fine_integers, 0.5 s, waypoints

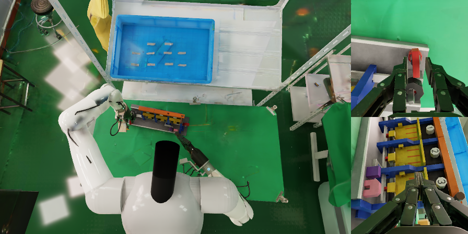R 319 -61 127, 75 66 -1, 10 -9 99, 0. L 416 235 77, 0 0 -100, 5 100 0, 26. Camera 40 -42 1347, 30 -1 -95, -1 -100 1
31926,-6116,12673,9165,17099,17997,0,41606,23530,7695,-755,-31370,21,2623

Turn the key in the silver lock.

31940,-6132,12670,9149,17089,18023,0,41735,23527,11297,-707,-31388,71,2685
